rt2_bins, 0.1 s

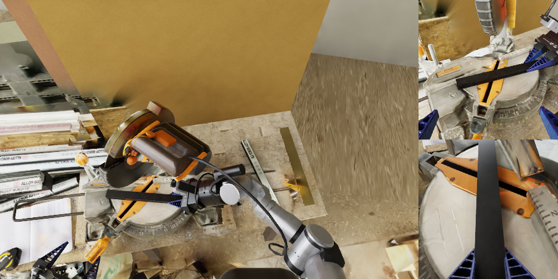R 451 198 104, 8 84 -53, 100 -9 0, 27. L 243 416 269, 90 -37 -25, -38 -92 0, 103. Camera 67 56 1196, 50 0 -87, -1 -100 -1

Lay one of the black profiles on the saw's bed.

0 128 128 128 128 128 128 209 128 128 128 128 128 128 2
